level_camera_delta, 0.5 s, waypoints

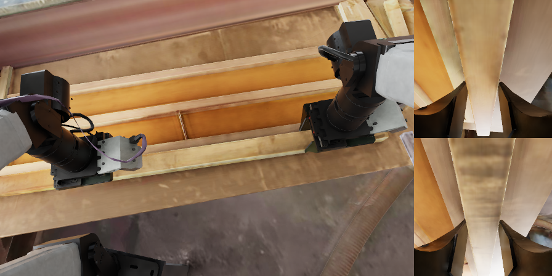R 154 538 234, 0 100 6, 12 6 -99, 40. L -306 534 178, 0 100 7, 12 7 -99, 40. Camera 572, -9 91 41, 100 10 0

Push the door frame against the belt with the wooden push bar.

R498495548506496502460 L501497532505496503460
